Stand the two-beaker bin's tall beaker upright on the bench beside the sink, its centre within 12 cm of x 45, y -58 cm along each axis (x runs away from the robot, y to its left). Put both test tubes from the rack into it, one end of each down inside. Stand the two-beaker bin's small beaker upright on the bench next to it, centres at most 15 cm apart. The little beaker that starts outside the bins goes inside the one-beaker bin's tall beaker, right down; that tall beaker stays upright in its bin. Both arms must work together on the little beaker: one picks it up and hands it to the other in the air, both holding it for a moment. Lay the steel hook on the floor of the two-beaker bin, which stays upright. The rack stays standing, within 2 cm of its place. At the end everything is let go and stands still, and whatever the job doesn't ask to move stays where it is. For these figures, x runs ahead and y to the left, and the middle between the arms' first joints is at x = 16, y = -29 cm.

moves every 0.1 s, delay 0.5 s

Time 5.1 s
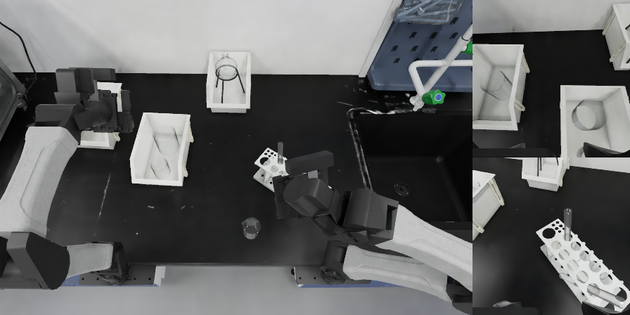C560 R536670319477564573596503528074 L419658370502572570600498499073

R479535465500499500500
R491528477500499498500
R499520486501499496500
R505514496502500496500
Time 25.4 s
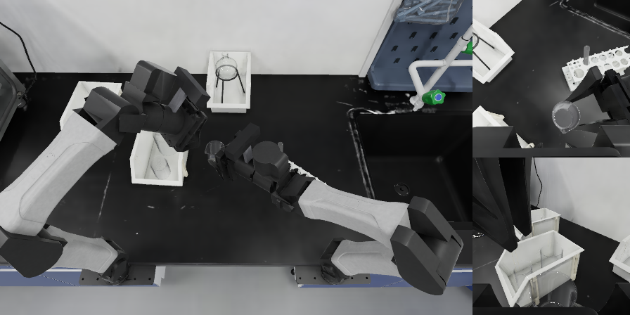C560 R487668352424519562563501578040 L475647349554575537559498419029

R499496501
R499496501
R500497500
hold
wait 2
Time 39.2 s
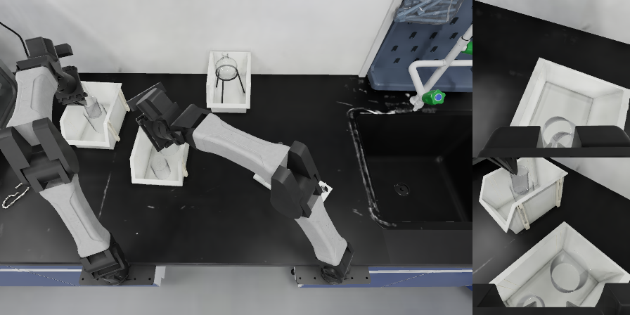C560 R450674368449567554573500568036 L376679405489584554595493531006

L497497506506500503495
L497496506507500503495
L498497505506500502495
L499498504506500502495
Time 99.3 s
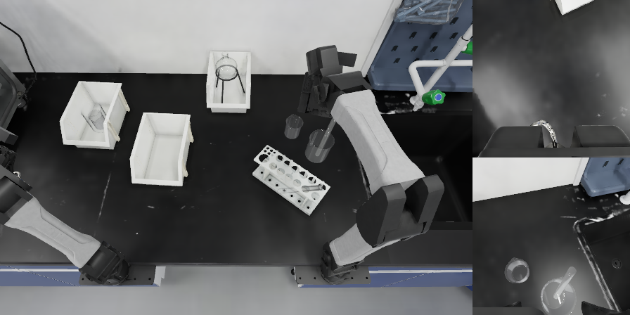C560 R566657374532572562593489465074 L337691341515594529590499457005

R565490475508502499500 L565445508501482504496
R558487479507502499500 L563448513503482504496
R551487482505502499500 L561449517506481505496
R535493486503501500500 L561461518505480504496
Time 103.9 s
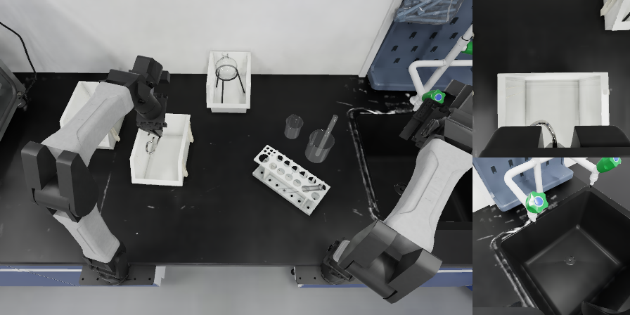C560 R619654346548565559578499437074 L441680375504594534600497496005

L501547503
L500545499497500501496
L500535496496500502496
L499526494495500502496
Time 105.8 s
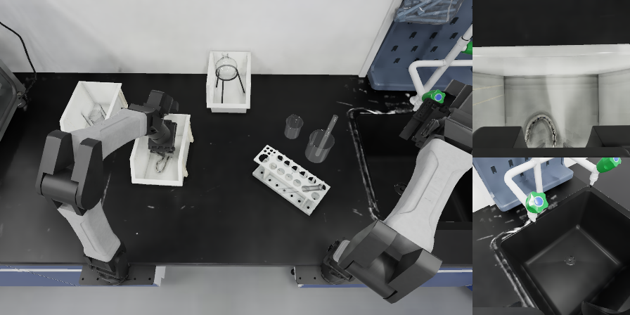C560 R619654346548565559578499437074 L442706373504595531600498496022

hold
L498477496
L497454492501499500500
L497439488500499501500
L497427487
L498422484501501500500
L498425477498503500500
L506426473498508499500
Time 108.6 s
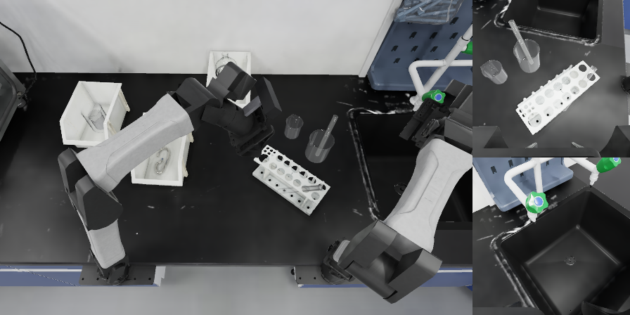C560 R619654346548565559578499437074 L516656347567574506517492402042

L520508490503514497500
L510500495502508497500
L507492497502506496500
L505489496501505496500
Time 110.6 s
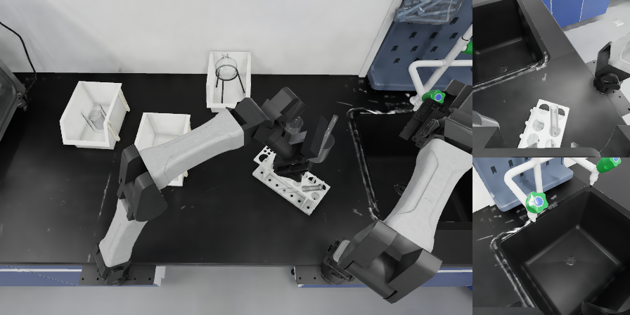C560 R619654346548565559578499437074 L543665335570568475464503407042

hold
L508506498
L517513494
L524520492
L527522494501498498500
L524517500501497497500
L520514505502495497500
L516515508502495498500
L513517507501495499500
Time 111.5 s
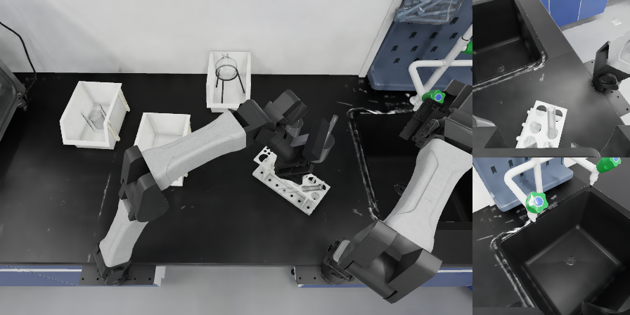C560 R619654346548565559578499437074 L545667333568568474463501407042

L511518505501496500500
L509517504500496500500
L508516505501497500500
L507516505501497500500
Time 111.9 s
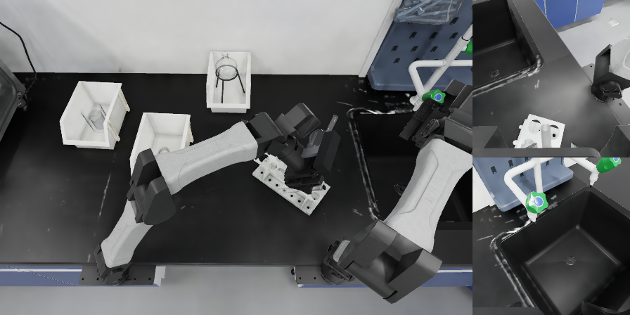C560 R619654346548565559578499437074 L551672330569567473461502408042

L507516505501497500500
L506516505501497500500
L505514504500497500500
L504512505500496500500
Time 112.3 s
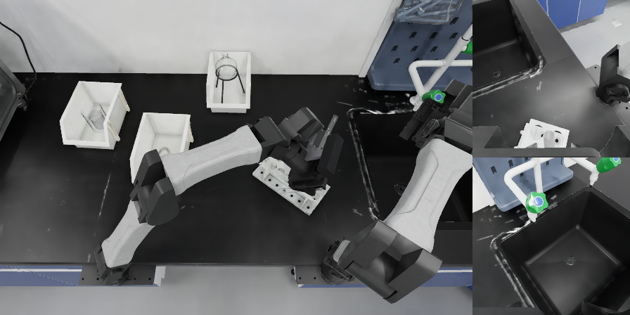C560 R619654346548565559578499437074 L554675330569567473462502407042

L503510505500496500500
L503510505500497500500
L502509504501497501500
L502509504501497501500
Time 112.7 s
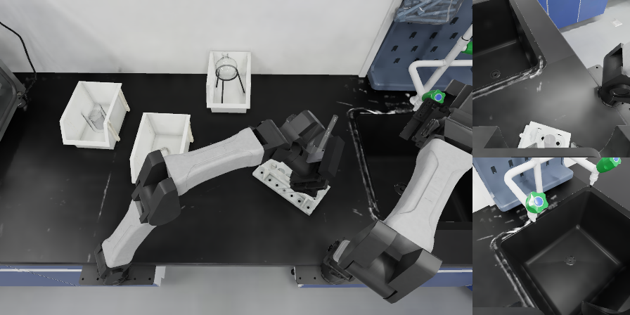C560 R619654346548565559578499437074 L555676330570567473462503408042

L502508504
L501506503
L501503502
hold
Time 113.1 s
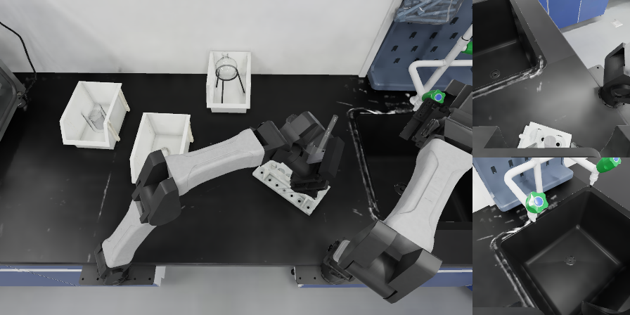C560 R619654346548565559578499437074 L555677330570566474463503407042

hold
hold
hold
L499499500500500500460
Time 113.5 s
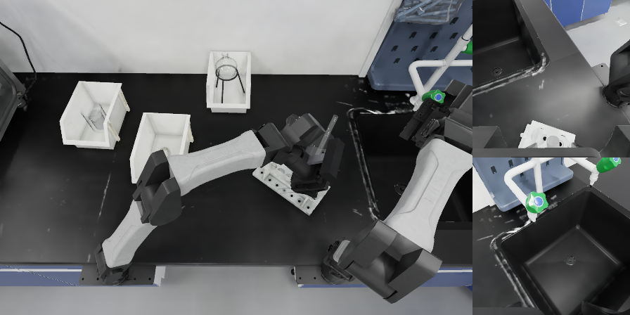C560 R619654346548565559578499437074 L556679331570567476465503407042

L499499499500500500460
L499499499500500500472
L499499499500500500489
L499499499500500500489
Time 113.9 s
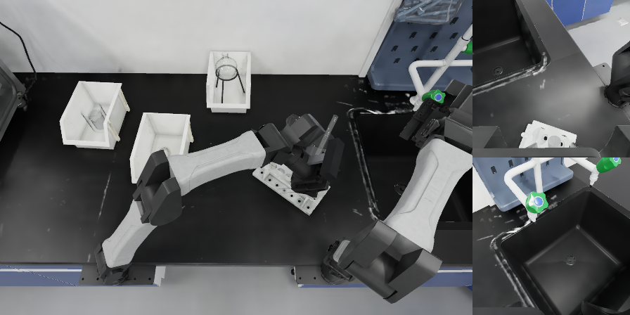C560 R619654346548565559578499437074 L556680331570567476465503406042

L499499499500500500489
hold
hold
hold
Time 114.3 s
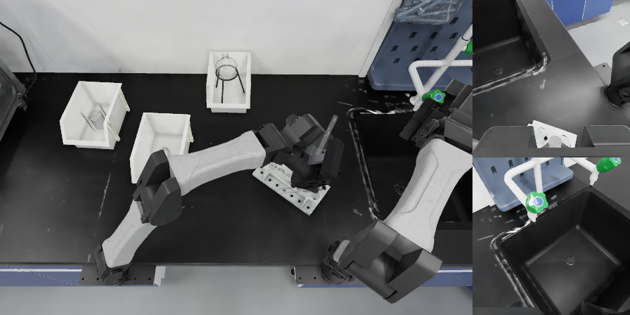C560 R619654346548565559578499437074 L556680331570567476465503406012

hold
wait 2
L498499499
L498499499
hold
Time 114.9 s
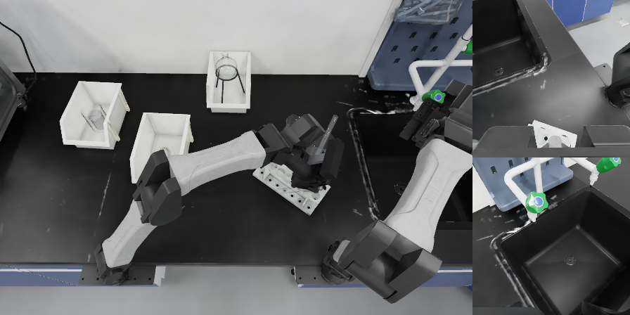C560 R619654346548565559578499437074 L556680331570567476465503406012

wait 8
L503485499498501493490
L507472499497501485490
L509468499496502482490
L512464501495502479490
L517458504496502476490
L517455507496502474490
L516451510497502471490
L516448510497502470490
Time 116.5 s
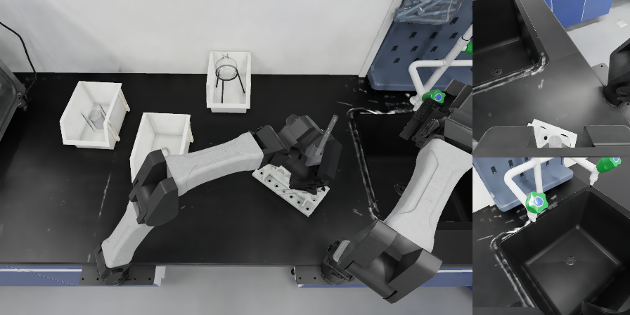C560 R619654346548565559578499437074 L555680329571566475465502406012

L514446510497502468490
L513444510498503468490
L511448509498503470490
L509452510499503472490
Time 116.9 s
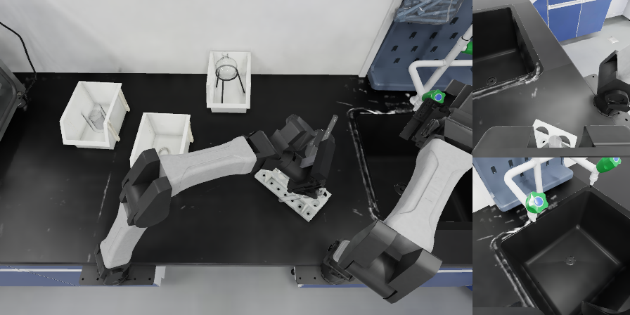C560 R619654346548565559578499437074 L555679326577557470465498406012

L508464510500502479490
L507475511501501485490
L507475511503501487490
L506476510503501488490
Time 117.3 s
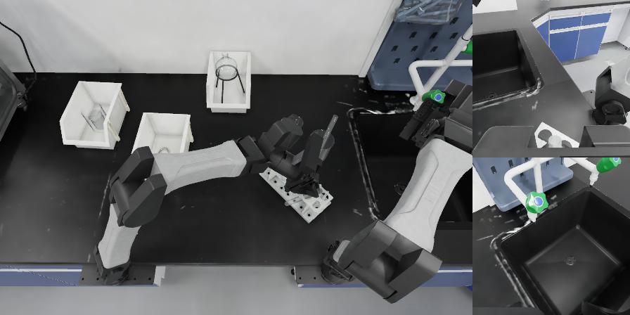C560 R619654346548565559578499437074 L556676326585541467466495406012

L506477510504501489490
L505477510504501490490
L505477510504501490490
L505478510504501490490
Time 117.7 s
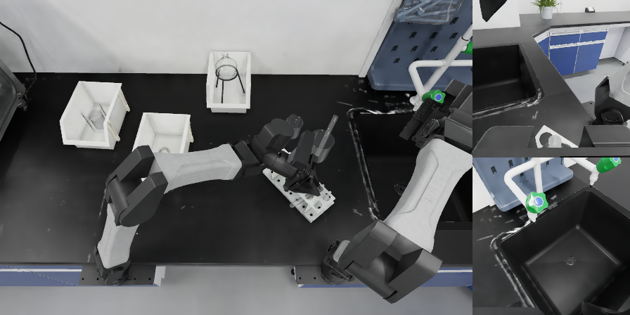C560 R619654346548565559578499437074 L556674327588532465466494406012

L505479509504501491490
L504482508504501493490
L504486505503501495490
L503489502502501496490
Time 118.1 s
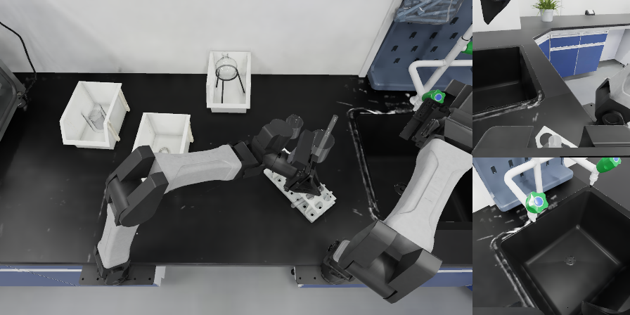C560 R619654346548565559578499437074 L557674327589530466466494406012

L503492501
L502495500
L501497501
hold
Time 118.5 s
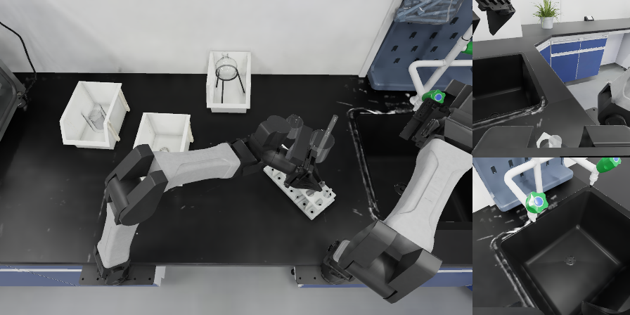C560 R619654346548565559578499437074 L557671329590526465465497406012

hold
L500502500
L500503500
L500502500
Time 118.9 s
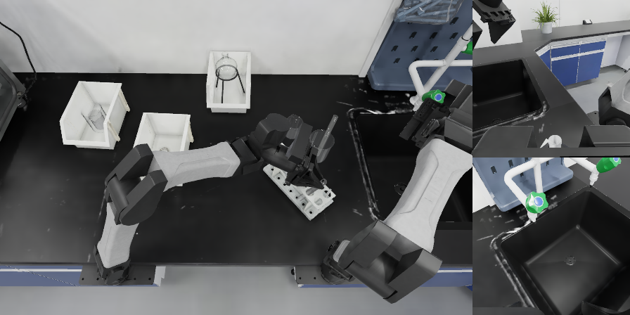C560 R619654346548565559578499437074 L558668329591523465464500407012

L500502500
L500502500
L500502500
L500502500
L500503500
L500502500
L500502500
L500495499
L501488497499499501490
L502486496
L502487495498499502490
L502489496497498503490
L502490495496498503490
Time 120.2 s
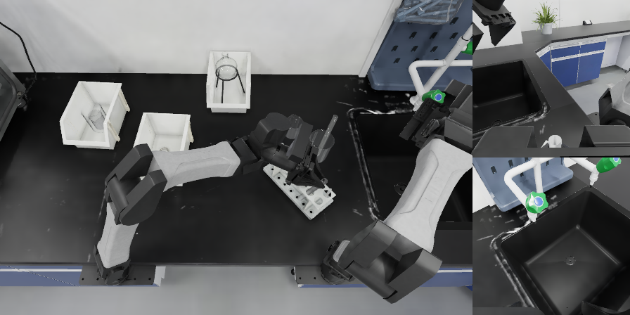C560 R619654346548565559578499437074 L558667329591523465464500407012

L503486494496499503490
L504483492496499503490
L504478491496500502490
L504477490496500502490
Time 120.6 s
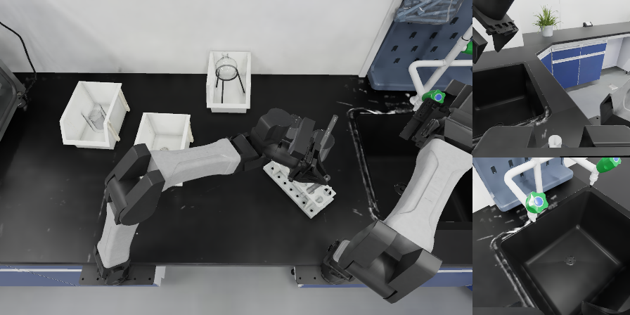C560 R619654346548565559578499437074 L559664330591522465464501407012

L503480491496500503490
L503483491495500504490
L504485491495500505490
L505489492494499506490
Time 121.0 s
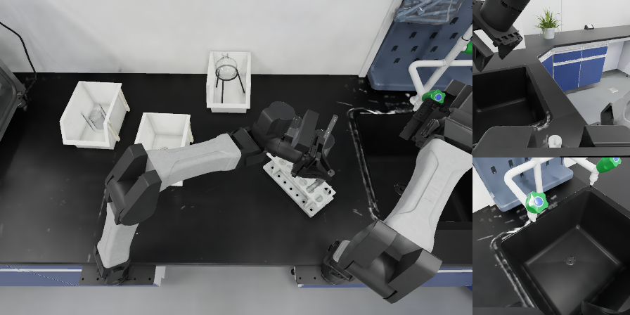C560 R619654346548565559578499437074 L561657330592521466465500406012

L503468497497496499490
L501448503501492493490
L500453526501479488490
L499457547501468484490
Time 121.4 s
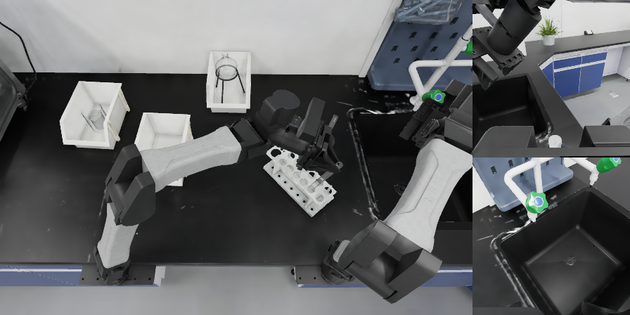C560 R619654346548565559578499437074 L562647330592518466465500406012

L501488565498460486490
L505518575496456489490
L503531580494454490490
L500532579494454490490
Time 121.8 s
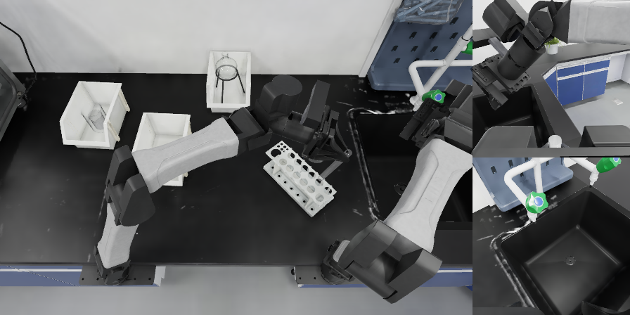C560 R619654346548565559578499437074 L563633331594514470469503405012

L498516576497455487490
L496506573499457485490
L497511563499463488490
L499514554499468491490
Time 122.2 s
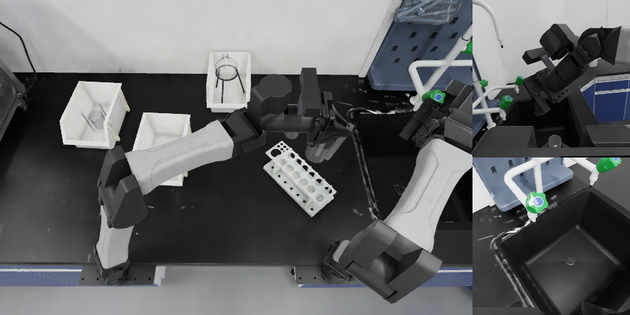C560 R619654346548565559578499437074 L564628346600502503503506400012

L502523537498479496490
L504532524497487501490
L505530513497493502490
L506524508498496502490
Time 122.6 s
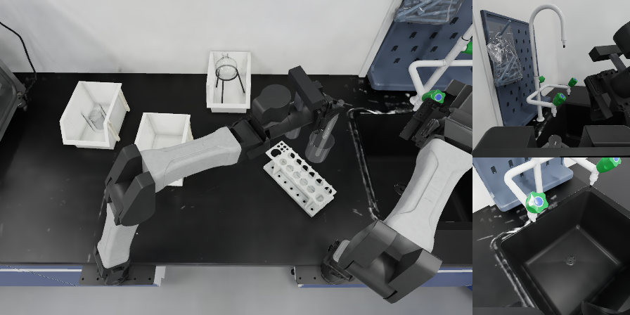C560 R619654346548565559578499437074 L563630367590492543543503410012

L505519505498498501490
L505515503
L505516502
L505516502
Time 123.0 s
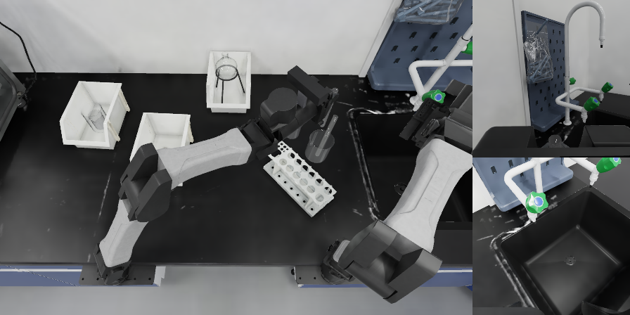C560 R619654346548565559578499437074 L562634378579490561561500421012

L505515502
L505512501
L503506500
L502499498
L501495498
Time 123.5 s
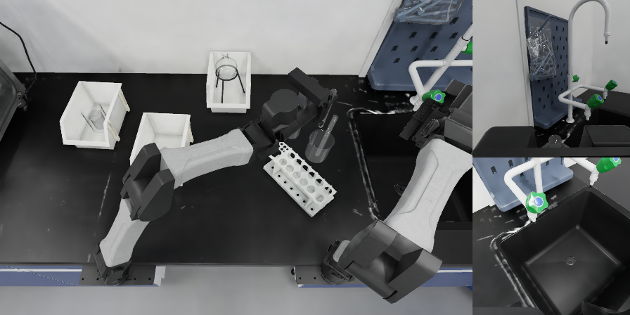C560 R619654346548565559578499437074 L562636379578491562563500422012

L501495498
L501496498
L500496498
L500497498
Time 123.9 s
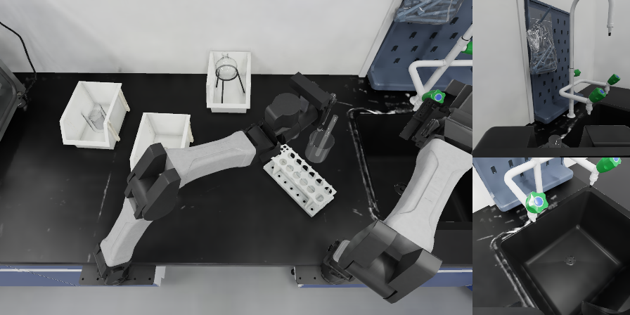C560 R619654346548565559578499437074 L563640380577493563563500423012

L500498499
L500498499
L499498499
L499498500
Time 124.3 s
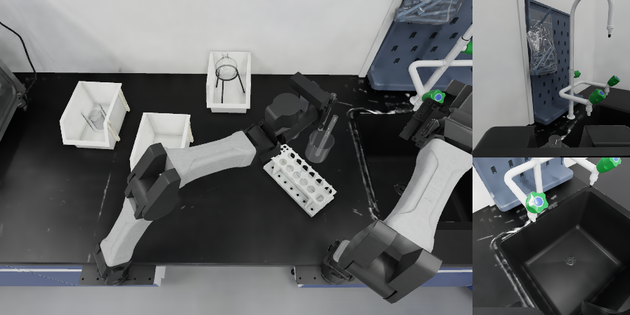C560 R619654346548565559578499437074 L563640380577492563563499423012

L499498500
L499498500
L499498500
L499498499
L499498499
hold
L502507502499500501490
L505515504498500502490
L508525506496500503490
L511534508495500504490
L512546510494500506490
L512555510493500509490
L510557510492500509490
L508554509492500509490
L505552508493500509490
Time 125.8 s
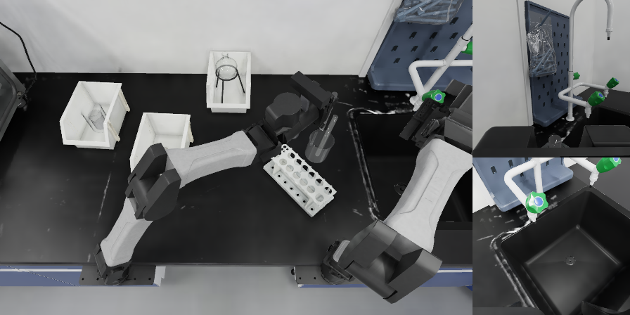C560 R619654346548565559578499437074 L564639380577491563563499422012

L503551507493500509490
L502544506494500508490
L501543506494500508490
L500543506494500508490
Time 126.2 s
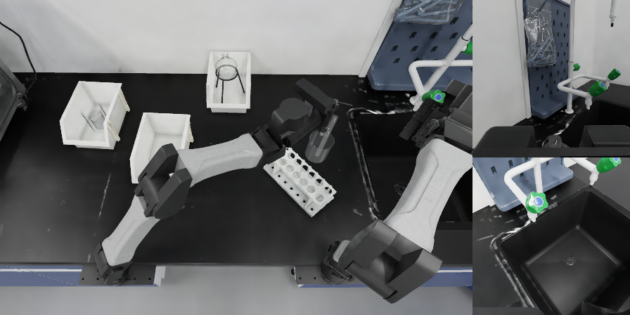C560 R619654346548565559578499437074 L567648382578496563563498422012

L500543505494500508490
L500543505494500508490
L500541504495500508490
L500541504495500508490
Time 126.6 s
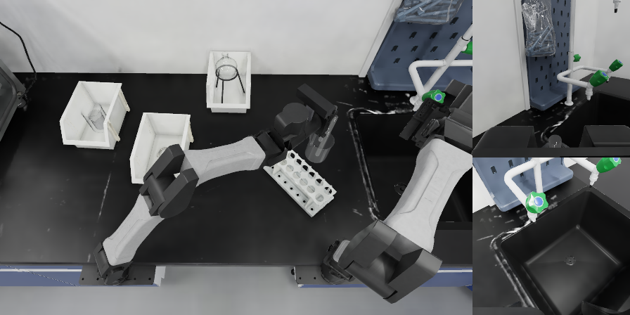C560 R619654346548565559578499437074 L568655383578500563563497422012

L499541504495500508490
L499542505495500508490
L499543505495500508490
L499540504495500508490
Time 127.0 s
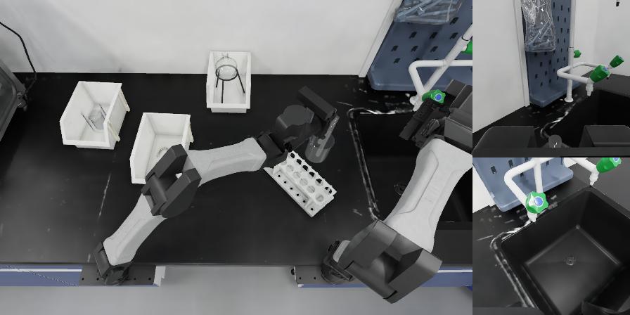C560 R619654346548565559578499437074 L569658383578501563563497422012

L499537504495500507490
L498534504495500507531
L498533504496500507531
L498533504496500507528
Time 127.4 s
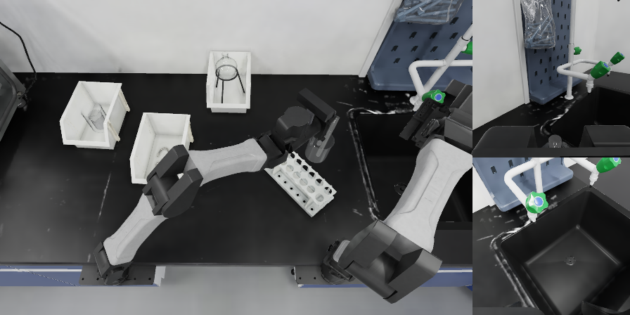C560 R619654346548565559578499437074 L569661383578503563563497422012

L498532503496500507507
L499530502496500506500
L498524501497500505500
L498515500498500504500
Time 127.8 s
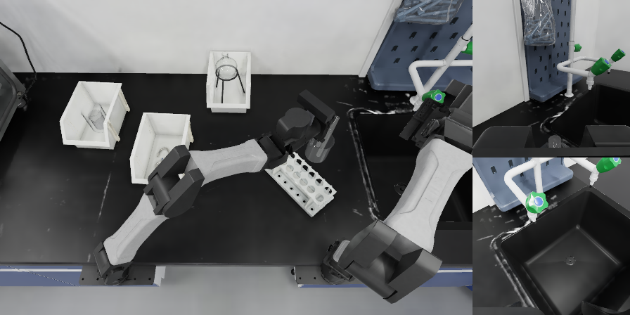C560 R619654346548565559578499437074 L569662383578504563563497422025

L498506500
L498502500
hold
hold
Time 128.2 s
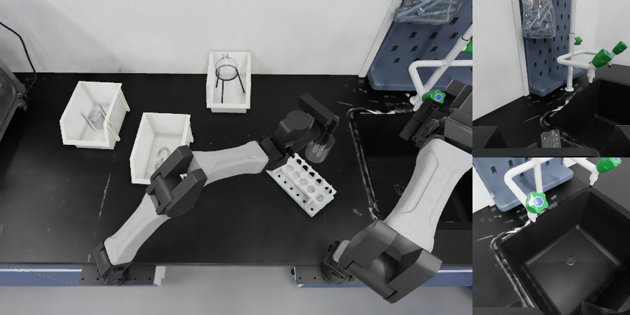C560 R619654346548565559578499437074 L570668383577507563563498423043

hold
hold
L499498501
L499497501
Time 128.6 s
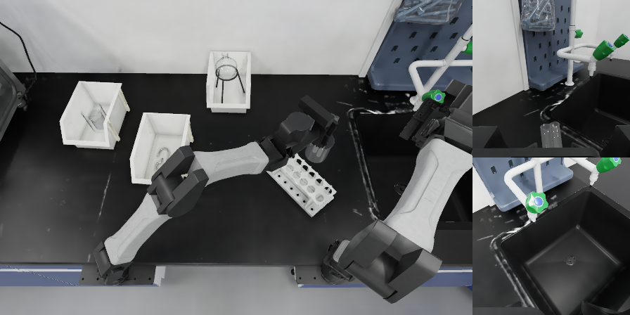C560 R619654346548565559578499437074 L569670383577510563563498423043

L499497501
L500497501
L500497500
L500496500
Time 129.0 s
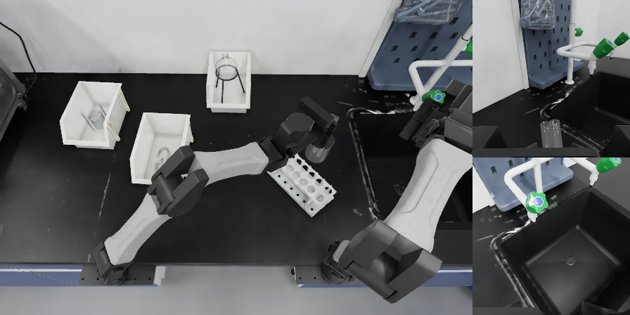C560 R619654346548565559578499437074 L569671383577511563563498423043

L500497500
L500497500
L500497500
L500497500
L500497500
L500497500
L500497500
L500497500
L500497500
L500497500
L500497500
L500497500
L500497500
L500497500
L500497500
R480506494496490501500 L490474492502500495500
R461513488492479501500 L480450485504499492500
R442519483487469501500 L463451479501498495500
R429524482485462502500 L454447478499497496500
R427527483484459502500 L438455483496495499532
R429529482483459502500 L426471490492493503532
R431532483481460502500 L417489496488491508520
R432533484480460502500 L414501497486491511500
R434530485481461501500 L415506493485492512500
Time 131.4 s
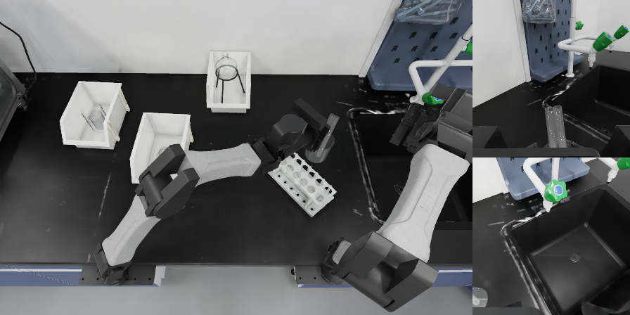C560 R611655345539568562587495451074 L561670378577515562563499423043

R435528485482462501500 L417507488485493512500
R436525487484462501500 L418505487486494512500
R437522488485462501500 L419504487486494512500
R444520488487466501500 L422495490488494510500
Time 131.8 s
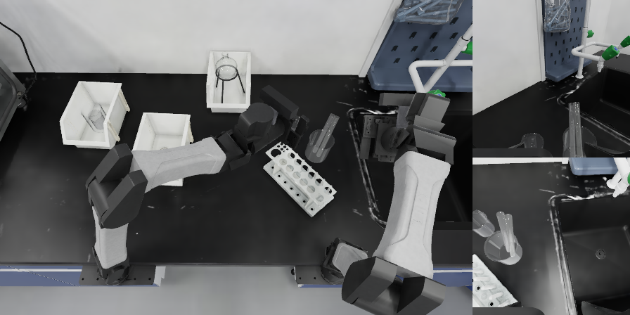C560 R591661344512577562599491491074 L538657376572520567569497427075

R449517489489470500500 L425488491490494509500
R464512493493480500500 L435492493491495508500
R475508496496487500500 L445497495492495508500
R488505498498493501500 L465503500493496506500
